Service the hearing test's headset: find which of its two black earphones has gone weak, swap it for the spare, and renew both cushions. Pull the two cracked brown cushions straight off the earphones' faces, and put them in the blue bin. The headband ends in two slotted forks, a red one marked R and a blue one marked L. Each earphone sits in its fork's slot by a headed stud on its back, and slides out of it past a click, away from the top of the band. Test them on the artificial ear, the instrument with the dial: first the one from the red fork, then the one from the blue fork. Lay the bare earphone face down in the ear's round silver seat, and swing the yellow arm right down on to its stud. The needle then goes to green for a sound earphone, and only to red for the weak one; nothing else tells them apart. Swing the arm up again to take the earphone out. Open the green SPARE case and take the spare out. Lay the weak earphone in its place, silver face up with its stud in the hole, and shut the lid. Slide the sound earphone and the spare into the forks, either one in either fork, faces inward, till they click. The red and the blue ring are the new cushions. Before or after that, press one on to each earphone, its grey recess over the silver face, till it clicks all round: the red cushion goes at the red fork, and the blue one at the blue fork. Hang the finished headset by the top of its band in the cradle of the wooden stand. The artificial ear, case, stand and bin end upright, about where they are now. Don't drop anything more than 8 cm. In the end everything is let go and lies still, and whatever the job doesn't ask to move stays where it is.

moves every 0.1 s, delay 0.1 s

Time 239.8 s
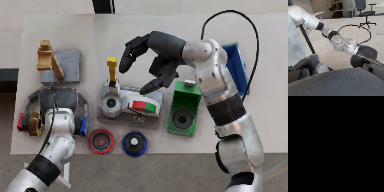C570 R497687329425520436440522577055e545679291 L456743324497598482508518598075e442700270

L499514495
L499509497
L500509497499501502500
L500510496
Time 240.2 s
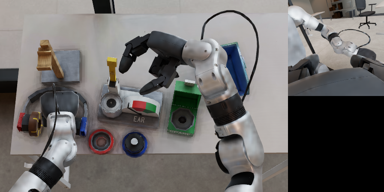C570 R497687329425520436440522577055e545679291 L456746324496598482507518598075e443702270

L500512496
L500511496499501502500
L500508496
L500506496
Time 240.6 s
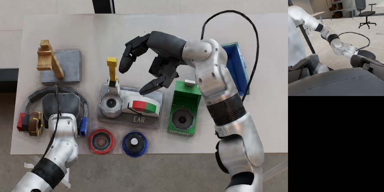C570 R497687329425520436440522577055e545679291 L456748323495598482507518598075e444702269

L500504497499501501469
L500504497499501501469
L500504497499501501478
L500504497499501501488
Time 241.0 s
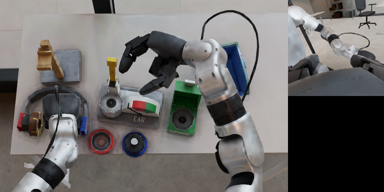C570 R497687329425520436440522577055e545679291 L456748323495598482508518598061e444703269

L500504497499501501488
L500504497499500501488
L500503497
L500503497
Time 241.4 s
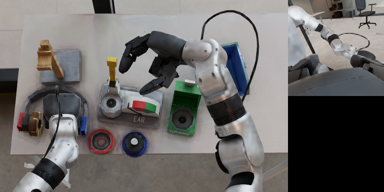C570 R497687329425520436440522577055e545679291 L456748323494598483508518598061e444703269

L500504497
L500504497
L500503497
L500503497
L500504497
L500504497
L498503494
L495503491
L491503485
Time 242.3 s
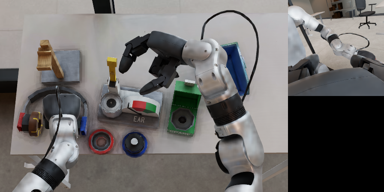C570 R497687329425520436440522577055e545679291 L456748323494598483508517598061e443703268

L488503481
L487503479
L487503479
L489503480
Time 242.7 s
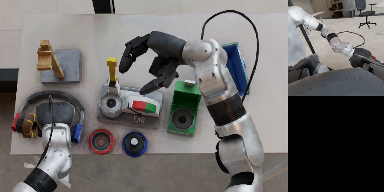C570 R497687329425520436440522577055e545679291 L452748317493598484509517598062e439703264

L490503482
L493503488
L496503492
L498503495498499499519
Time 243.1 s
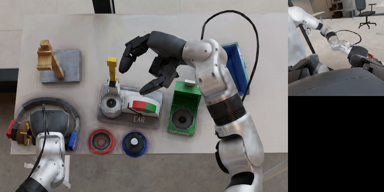C570 R497687329425520436440522577055e545679291 L450748314493598484509517598062e436702260

L498503495498499499519
L498503495497499499513
L498501497498500500510
L499500498499500500507
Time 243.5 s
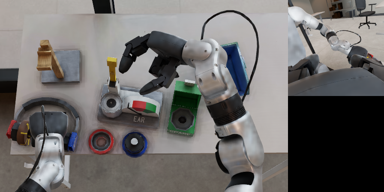C570 R497687329425520436440522577055e545679291 L449749313494598482508519598069e436702260

L500500499500500500506
L500500500500500500506
L500500500500500500505
L500500500500500500505
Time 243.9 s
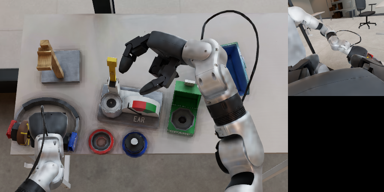C570 R497687329425520436440522577055e545679291 L449749312494598482508519598071e436702260

L500500500500500500505
L501491502500500500505
L501482504500500500505
L501469509501502501505
L502461514503503503505
L501467520504509507500
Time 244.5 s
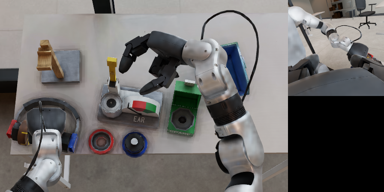C570 R497687329425520436440522577055e545679291 L449740315492598481510520598071e434699262

L500477523505514510500
L497494522505517513489
L496505522506517514489
L496511522506517514483
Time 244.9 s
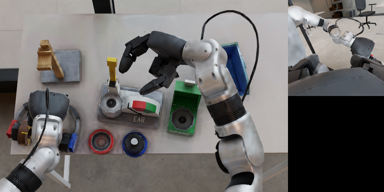C570 R497687329425520436440522577055e545679291 L448736322477597490525516596067e434695266

L497511522506517514486
L497506516504512510491
L498505514503510508486
L499504514504510507488
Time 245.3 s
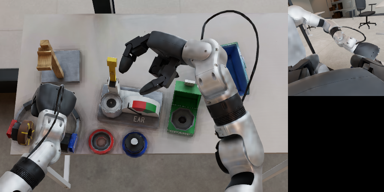C570 R497687329425520436440522577055e545679291 L448739328464593499538516591051e436695269

L499504514504510507492
L498503511503508507500
L499502510503507506491
L499502510503506505491
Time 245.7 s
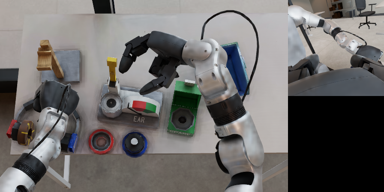C570 R497687329425520436440522577055e545679291 L447741331457590505546517587042e438695271

L500502511503506505493
L500502511503507505500
L499500509503505504500
L499499506502503502500
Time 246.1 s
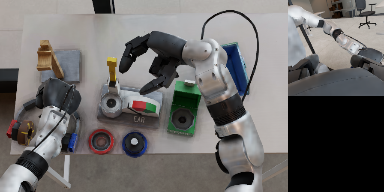C570 R497687329425520436440522577055e545679291 L447743333453588510551517584037e439696272

L501498504
L502497504
L502497504
L502497504
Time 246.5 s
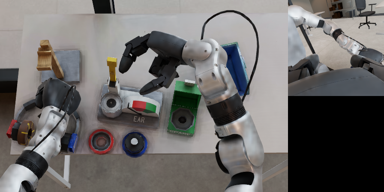C570 R497687329425520436440522577055e545679291 L447743334453588511551517584037e440696272

L501498503
L500499501
hold
hold
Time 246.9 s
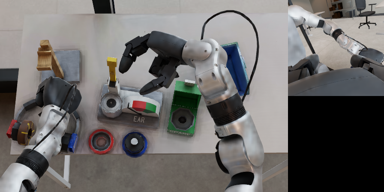C570 R497687329425520436440522577055e545679291 L447743334453588512552516584037e440696273

L506501500500502500500
L512502500500505500500
L521505500500508500500
L526506500500510500500
L520505500500508500500
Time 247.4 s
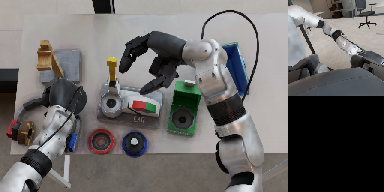C570 R497687329425520436440522577055e545679291 L453744334454588515558516580037e442696273

L513506501500506500500
L510509501500505500500
L504512502500503500500
L497512502
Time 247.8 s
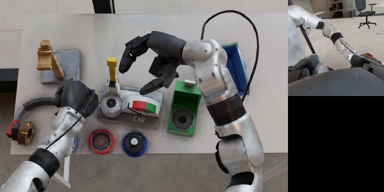C570 R497687329425520436440522577055e545679291 L457747335456588519564516576037e444698274

L494510502
L495509501
L495508501
L496508501
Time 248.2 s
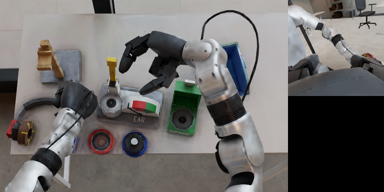C570 R497687329425520436440522577055e545679291 L456750336456588519564516576037e446699275

L496508501
L497507501
L497504500
L499502500
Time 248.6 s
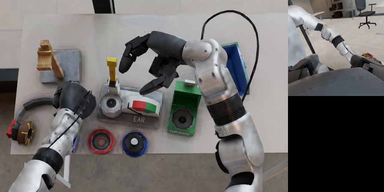C570 R497687329425520436440522577055e545679291 L454752336455587519564516576037e448699276

L500501499499500500465
L500502499499500500465
L500501499499500500478
L499501499499500500494
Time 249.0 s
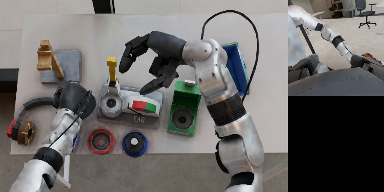C570 R497687329425520436440522577055e545679291 L454752336455587519564516575009e448699276

L500501499499500500494
L499501499500500500494
L499501499
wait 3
L500493498
L500486496
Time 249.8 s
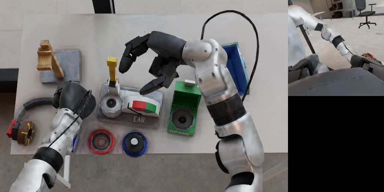C570 R497687329425520436440522577055e545679291 L454752336455587519564517575009e447699275

L502475495
L504467495
L510464489502499493494
L515465484503498488494
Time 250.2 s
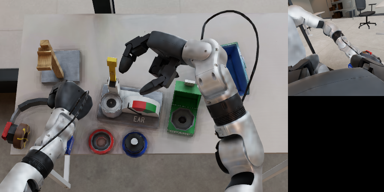C570 R497687329425520436440522577055e545679291 L454742331457588517563516576009e439696271

L520467479504497483494
L522467478505496480494
L517475487505497485494
L519473492506497485494
